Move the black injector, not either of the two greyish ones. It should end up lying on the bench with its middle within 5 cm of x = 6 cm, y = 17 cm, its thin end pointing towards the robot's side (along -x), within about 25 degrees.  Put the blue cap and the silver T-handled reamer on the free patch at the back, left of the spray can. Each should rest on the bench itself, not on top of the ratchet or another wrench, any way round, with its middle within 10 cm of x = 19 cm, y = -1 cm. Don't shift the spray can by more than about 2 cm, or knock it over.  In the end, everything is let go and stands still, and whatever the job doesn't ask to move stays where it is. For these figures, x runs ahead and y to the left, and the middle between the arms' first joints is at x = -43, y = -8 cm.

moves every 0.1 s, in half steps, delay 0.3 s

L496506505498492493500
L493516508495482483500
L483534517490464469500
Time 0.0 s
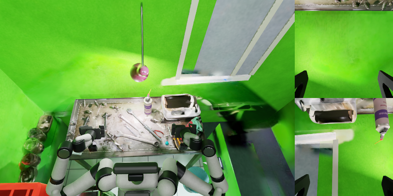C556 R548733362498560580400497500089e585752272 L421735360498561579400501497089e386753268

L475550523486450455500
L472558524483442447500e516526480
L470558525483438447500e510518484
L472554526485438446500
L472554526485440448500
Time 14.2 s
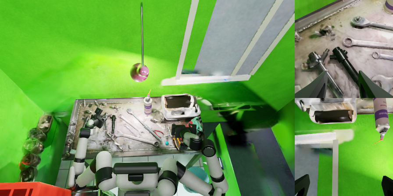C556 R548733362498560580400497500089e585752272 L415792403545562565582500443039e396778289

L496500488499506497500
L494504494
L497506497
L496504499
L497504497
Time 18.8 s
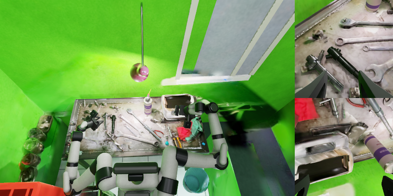C556 R554761393473593526404472501089e591736310 L412788398556558559572501431039e392774282

R517530483484496486500e495468509
R516530478482496485500e495468509
R519530477482496485500e495472507
R521526478486496486500e494474504
R521522478488498487500e496476501
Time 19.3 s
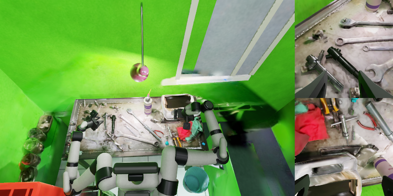C556 R555773388484599504401484501089e590728314 L412788398556558559572501431039e392774282

R520520475488498487500e496478499
R521518476490498488500e496480499
R523514478491496488500e496480499
R520512480493498491500e496484499
R518508485494498492500e498488499
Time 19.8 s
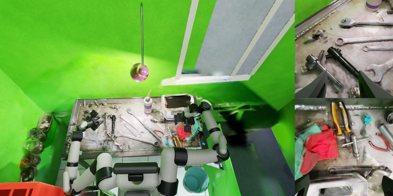C556 R558780381493599492400493500089e589723315 L412788398556558559572501431039e392774282

R514504490496500492500e498490499
R511502493e498494499
R507500498e500496500
R505500498
hold
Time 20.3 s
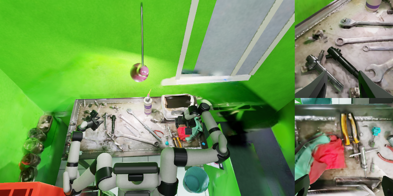C556 R562783377500599486400499498089e588720315 L412788398556558559572501431039e392774282

hold
hold
R493514508500496500460
R483528517500496500460
R462558540499492502461
R452580557502488501482e462566565
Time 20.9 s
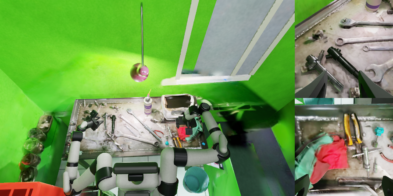C556 R563783378501599486400501498075e587722317 L412788398556558559572501431039e392774282

R439598563502486501500
R428594565502486505500
R431590569502486505500
R437594562501486503500
R441580551501488503500
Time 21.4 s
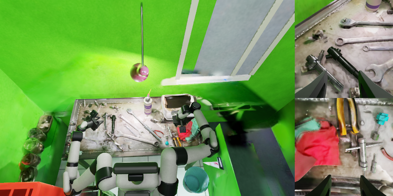C556 R552802391502599488400501490035e578734329 L412788398556558559572501431039e392774282

R444556548503488503500e430504553
R458528540503492503500
R468518523501494503500
R484510509
R491504501
